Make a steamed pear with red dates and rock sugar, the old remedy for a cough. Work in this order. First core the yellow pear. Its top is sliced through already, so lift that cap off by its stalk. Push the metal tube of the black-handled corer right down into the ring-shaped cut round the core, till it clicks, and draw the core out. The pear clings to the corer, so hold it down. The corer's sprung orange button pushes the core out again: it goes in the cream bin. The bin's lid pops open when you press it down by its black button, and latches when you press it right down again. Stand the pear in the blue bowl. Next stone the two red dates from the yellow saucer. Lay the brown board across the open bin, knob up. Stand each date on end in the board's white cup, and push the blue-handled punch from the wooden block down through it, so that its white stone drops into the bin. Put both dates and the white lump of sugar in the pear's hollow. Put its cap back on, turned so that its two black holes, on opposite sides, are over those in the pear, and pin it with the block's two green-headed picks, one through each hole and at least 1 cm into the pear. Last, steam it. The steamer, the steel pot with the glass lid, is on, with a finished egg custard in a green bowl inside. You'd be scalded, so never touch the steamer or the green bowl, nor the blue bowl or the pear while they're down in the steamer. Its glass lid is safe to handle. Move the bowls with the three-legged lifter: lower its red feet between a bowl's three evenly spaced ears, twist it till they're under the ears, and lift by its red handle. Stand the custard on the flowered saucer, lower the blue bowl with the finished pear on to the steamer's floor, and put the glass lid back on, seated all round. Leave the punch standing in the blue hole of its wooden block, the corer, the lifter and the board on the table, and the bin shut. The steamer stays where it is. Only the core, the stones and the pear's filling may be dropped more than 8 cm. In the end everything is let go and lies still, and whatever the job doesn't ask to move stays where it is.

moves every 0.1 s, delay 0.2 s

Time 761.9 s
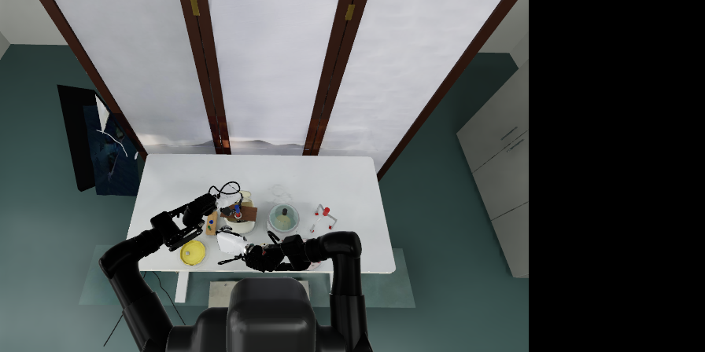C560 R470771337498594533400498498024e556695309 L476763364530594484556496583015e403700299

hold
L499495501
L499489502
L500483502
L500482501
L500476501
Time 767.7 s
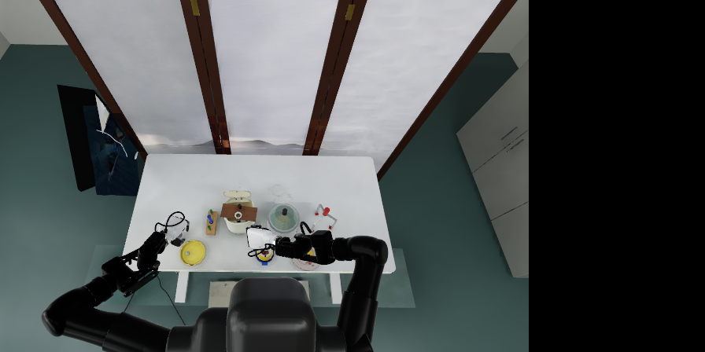C560 R498788339501599512400500504015e577702306 L425781341528596496518499598031e379699266

R505521495e489505505 L495554487498496500500
R500512500e485497506 L500542495
R495500501 L501529496
R496497502 L501513499
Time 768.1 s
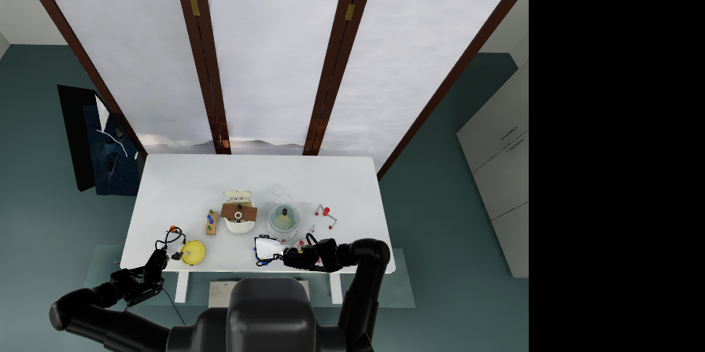C560 R504797334501600510400500506015e579705306 L420799334527596498508500600031e379705269

L500504499
hold
hold
hold
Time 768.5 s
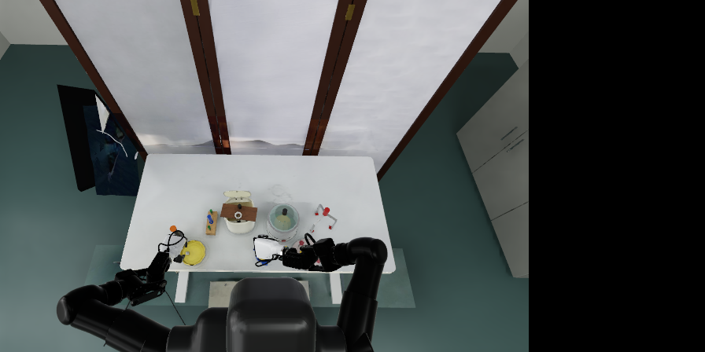C560 R503797334501599510400500505015e577705307 L420804333527596497508501600031e380709271

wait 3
R500500500500500500524 L500512500
R500500500500500500524 L500524500
R500500500500500500513 L501528497
R500500500500500500505e491493502 L501525498
R504491501499501500500e494483500 L502514498
R505479503498500500500 L502505498
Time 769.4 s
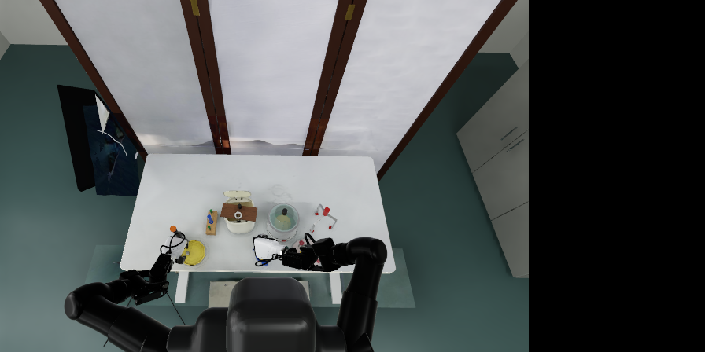C560 R504798334501599510400500505027e577704306 L420812334527596498507500600031e382713274

R528478501492503498500
R550481501486506496500
R564486502483508496500
R568490503482509496500
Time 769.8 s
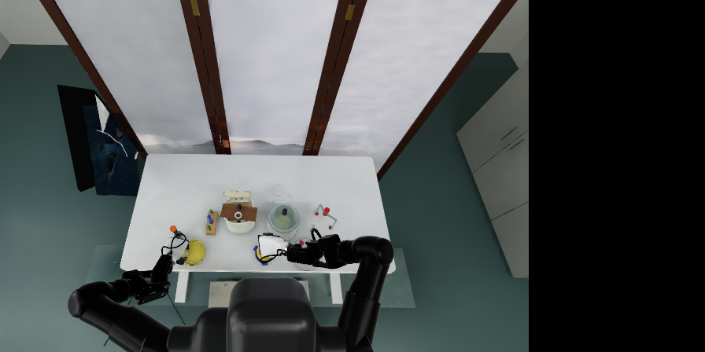C560 R511792333504600499400504507028e579696304 L420815333527596498507500600031e382715275

R565498503483509495500
R558502503486507496500
R542504502490505497500
R529505501493504498500
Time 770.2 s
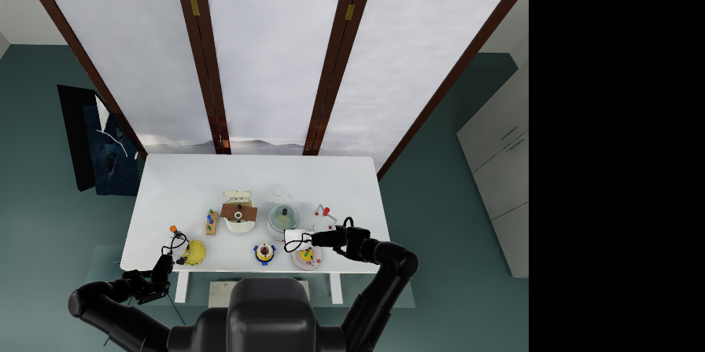C560 R534790332509596475402513515028e589690297 L420815333527596498507500600031e382715275

R513503500496502500500
R505502499
hold
hold
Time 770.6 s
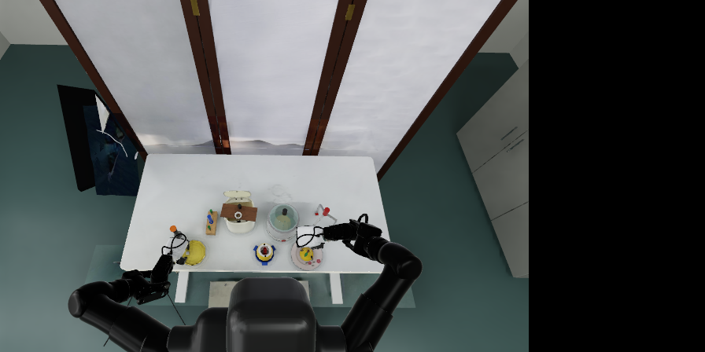C560 R547791333510593464403518518028e592691296 L420815333527596498507500600031e383715275

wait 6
R502512499 L500501500500500501465
R504523499 L500501500500500501465
R506527498 L499500500500500500492
R505526497 L499499501500500500492
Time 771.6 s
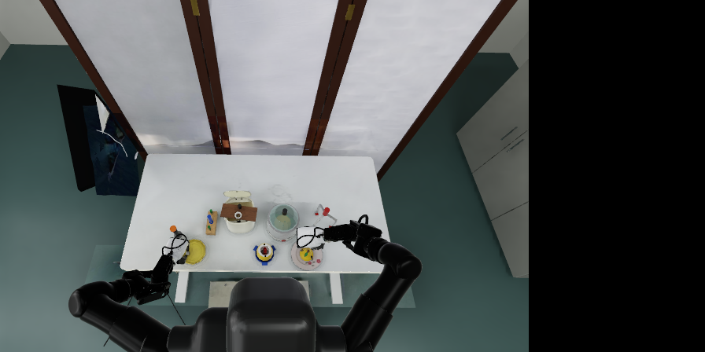C560 R547794333509593464403517519028e592693296 L421815333527596497507501600013e383716275

R503516498 L499499502500499500492
R502506499 L498499502
L498488503
L498477504
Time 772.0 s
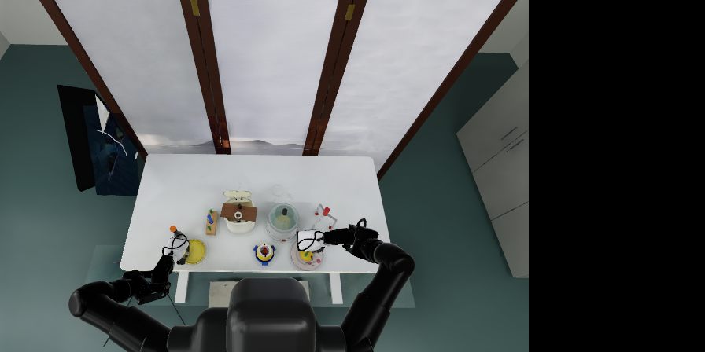C560 R549802332509593463403517519028e591698298 L421815333527596497508501600013e382715275

L504469507502501500492
L509469506502503500492
L529478504502508500492
L545486503502512500492
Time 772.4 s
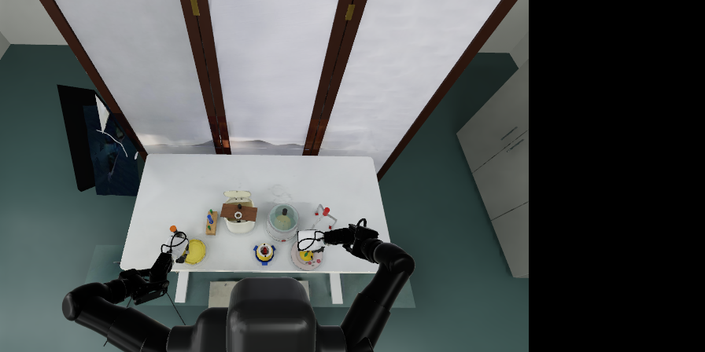C560 R549802333509593464403517519028e591698298 L422808332527596495509502600013e382711274

L560490502501515499492
L564489504501516499492
L567488504502518499492
Re504503498 L567488504502518500492
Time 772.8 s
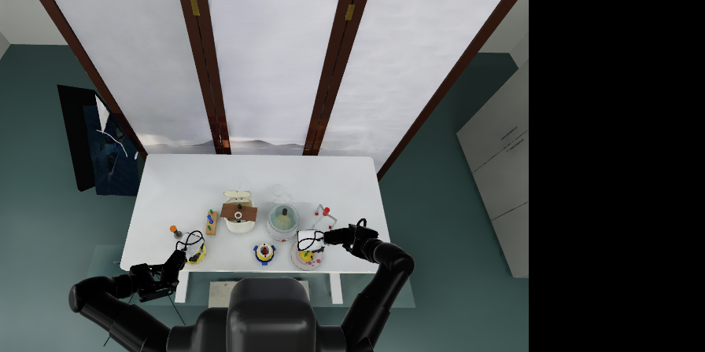C560 R549802333510593464403517519028e591698298 L441803332526596491526502597013e385712280

Re505503497 L567489503501518500492
R502501499 L568489504501517499492e532512529
R502501499 L567488504502517499492e535512527
L567489502501517499492
